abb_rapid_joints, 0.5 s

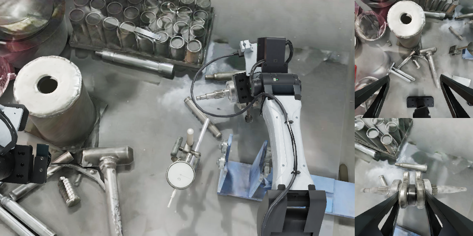R joints 6 131 124 -53 -5 -11, 559 -161 143, 48 14 -86, 31 -95 2, 49. L joints 14 78 99 -85 6 12, 274 278 306, 45 -1 -89, 0 -100 1, 98. Camera 40 -41 1088, 40 4 -92, 11 -99 0
T_ROB_R: MoveAbsJ [5.6,131.1,124.0,-53.2,-5.4,-11.3], vmax, fine, tool0;
T_ROB_R: g_MoveTo 49.0;
T_ROB_L: MoveAbsJ [13.6,77.9,98.6,-85.0,6.5,11.8], vmax, fine, tool0;
T_ROB_L: g_MoveTo 98.2;

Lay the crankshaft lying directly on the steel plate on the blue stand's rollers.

T_ROB_R: MoveAbsJ [6.0,130.5,129.1,-58.7,-3.9,-9.4], vmax, fine, tool0;
T_ROB_R: g_MoveTo 33.3;
